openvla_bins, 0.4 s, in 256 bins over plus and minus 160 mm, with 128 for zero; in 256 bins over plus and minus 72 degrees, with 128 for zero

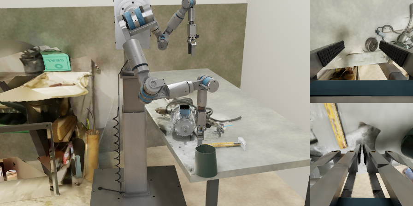R 225 230 1790, 0 94 35, -4 35 -94, 6. L 252 -328 2450, 3 95 33, 12 32 -94, 93. Base. Camera 857, 0 -94 -34

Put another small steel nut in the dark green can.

132 69 68 128 130 123 0 128 128 128 128 128 128 253 128 128 128
